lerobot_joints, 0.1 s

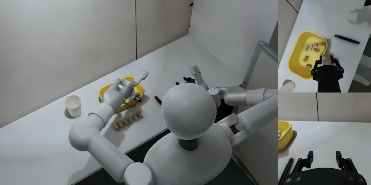R joints 20 91 -53 -124 85 -7 -28, 467 -326 126, 90 9 -42, 10 -99 0, 48. L joints -94 16 104 -78 -91 51 -2, 517 -57 97, 28 -37 -89, -88 -48 -7, 38. Camera -460 494 1695, 51 -30 -81, -51 -86 0
{"right_j1.pos": 19.9, "right_j2.pos": 91.2, "right_j3.pos": -52.7, "right_j4.pos": -123.9, "right_j5.pos": 84.9, "right_j6.pos": -6.5, "right_j7.pos": -28.5, "right_grip.pos": 68, "left_j1.pos": -94.4, "left_j2.pos": 15.8, "left_j3.pos": 104.4, "left_j4.pos": -77.6, "left_j5.pos": -91.4, "left_j6.pos": 50.6, "left_j7.pos": -2.0, "left_grip.pos": 54}

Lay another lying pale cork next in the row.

{"right_j1.pos": 19.9, "right_j2.pos": 91.2, "right_j3.pos": -52.7, "right_j4.pos": -123.9, "right_j5.pos": 84.9, "right_j6.pos": -6.5, "right_j7.pos": -28.5, "right_grip.pos": 69, "left_j1.pos": -96.9, "left_j2.pos": 12.7, "left_j3.pos": 109.3, "left_j4.pos": -77.5, "left_j5.pos": -81.8, "left_j6.pos": 48.4, "left_j7.pos": -16.7, "left_grip.pos": 39}
